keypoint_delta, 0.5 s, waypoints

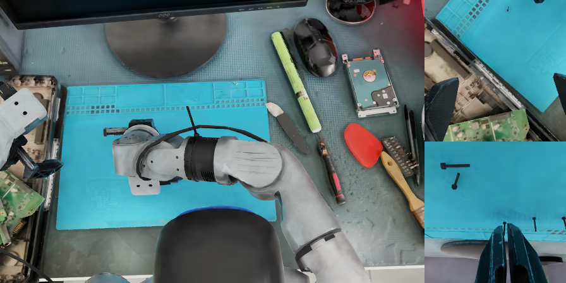R -111 829 317, 0 83 55, -100 2 -4, 2. L -262 730 252, 36 87 33, 68 -1 -73, 82. Camera 851, 0 94 33, 100 0 0

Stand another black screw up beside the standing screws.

R499503502515495507484496505 L500500500503500496497500503
